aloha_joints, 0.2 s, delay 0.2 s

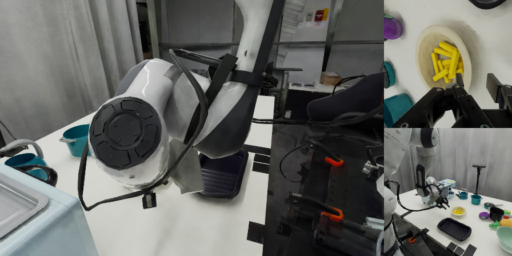R joints 18 36 20 -120 -83 126 56, 514 246 74, 51 -45 -73, -54 49 -68, 36. Camera 184 506 416, 53 -72 -45, -82 -58 -3
[0.319, 0.627, 0.357, -2.103, -1.448, 2.202, 0.982, 0.41]

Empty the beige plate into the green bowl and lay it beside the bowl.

[0.349, 0.666, 0.337, -2.073, -1.492, 2.167, 1.004, 0.41]
